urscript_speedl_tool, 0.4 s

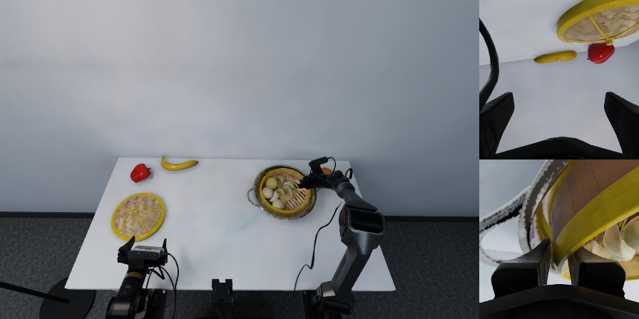R 310 879 578, -26 81 53, -92 -5 -38, 18. L -295 810 275, -2 38 92, -99 -13 3, 100. Camera 951, 2 78 62, 100 -2 0

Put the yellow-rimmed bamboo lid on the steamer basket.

speedl(in_tool([-0.069, 0.003, -0.101, 0.03, 0.00, 0.04]), a=5) # right
rq_move(210) # right
speedl(in_tool([-0.050, 0.045, 0.063, -0.18, 0.21, -0.13]), a=5) # left
rq_move(66) # left
